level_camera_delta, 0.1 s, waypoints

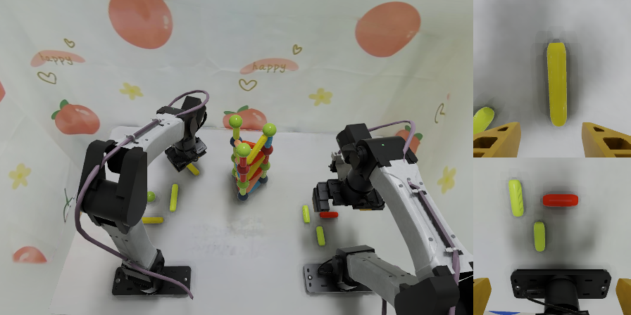R 251 677 270, 0 100 -1, 100 0 2, 93. L -161 760 456, -11 98 16, 76 -2 65, 42. Camera 829, -1 85 52, 100 1 0

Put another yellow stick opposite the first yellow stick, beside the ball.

R500500500500500499501 L511498503496496500501
